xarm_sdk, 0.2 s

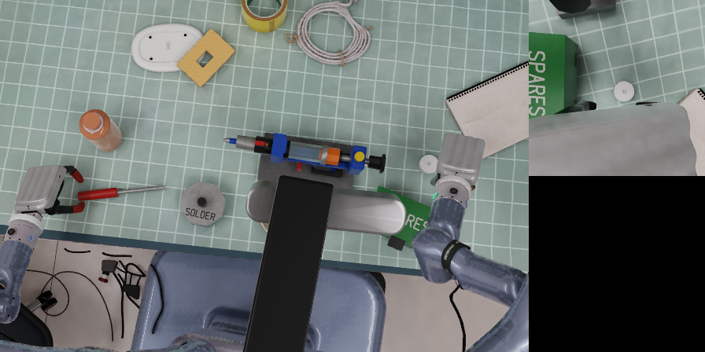R 444 -311 93, 5 18 -98, 98 -21 2, 52, tips -13 58 149, -28 124 146, -27 76 81, -46 82 80, -64 89 75. L 304 411 45, 16 -65 -74, 97 23 1, 40, tips 13 64 144, 28 120 142, 26 80 79, 43 82 74, 61 89 69. Camera 141 7 1386, 18 2 -98, 13 -99 0
right.set_servo_cartesian([444.2, -311.2, 93.5, 179.1, -10.7, 78.0])
right.set_gripper_position(435)
right.move_thumb(-13.4, 57.9, 148.9)
right.move_index(-28.1, 123.5, 146.1)
right.move_middle(-27.2, 76.3, 81.2)
right.move_ring(-45.8, 82.5, 79.5)
right.move_little(-63.5, 88.9, 74.9)
left.set_servo_cartesian([303.6, 411.2, 44.9, 179.4, 42.1, 102.7])
left.set_gripper_position(334)
left.move_thumb(13.5, 63.8, 144.0)
left.move_index(28.3, 119.7, 142.1)
left.move_middle(26.0, 79.6, 78.9)
left.move_ring(43.3, 81.6, 74.3)
left.move_little(61.2, 89.2, 69.3)

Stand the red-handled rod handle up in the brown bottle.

right.set_servo_cartesian([444.2, -311.1, 93.5, 179.1, -10.7, 77.9])
right.set_gripper_position(483)
right.move_thumb(-13.4, 58.4, 148.8)
right.move_index(-28.1, 123.4, 146.1)
right.move_little(-63.5, 88.9, 74.8)
left.set_servo_cartesian([300.8, 408.1, 44.2, 180.0, 42.2, 103.1])
left.set_gripper_position(320)
